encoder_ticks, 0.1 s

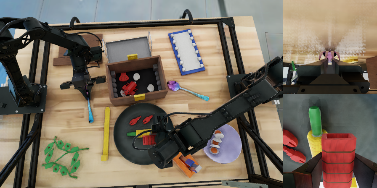R joints 30 114 80 -32 14 -154, -196 -43 67, 1 44 -90, -100 0 -1, 35. L joints 39 116 51 -56 46 129, 2 223 16, -81 -10 -59, 13 -99 -1, 8. Camera -201 -3 748, 27 -1 -96, -5 -100 0
2394,3343,2954,1679,2208,290,35,2493,3366,2631,1407,2574,3516,8

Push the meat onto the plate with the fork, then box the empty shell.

2394,3343,2954,1679,2208,290,0,2466,3282,2602,1425,2592,3407,0
